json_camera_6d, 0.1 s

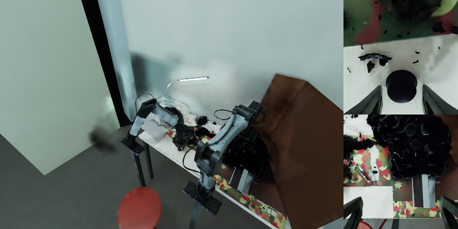R 378 112 768, 29 45 84, 79 38 -48, 98. L 65 255 1076, 4 78 62, 74 40 -55, 50. Camera 881, 0 -79 -61
{"right": {"position": [0.378, 0.112, 0.768], "rotation": [0.536, -0.808, 0.245, 0.792, 0.380, -0.479], "gripper": 0.098}, "left": {"position": [0.065, 0.255, 1.076], "rotation": [0.675, -0.480, 0.561, 0.737, 0.395, -0.548], "gripper": 0.050}}

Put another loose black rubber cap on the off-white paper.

{"right": {"position": [0.378, 0.112, 0.768], "rotation": [0.536, -0.808, 0.245, 0.792, 0.380, -0.479], "gripper": 0.098}, "left": {"position": [0.064, 0.243, 1.065], "rotation": [0.677, -0.480, 0.558, 0.735, 0.396, -0.550], "gripper": 0.051}}
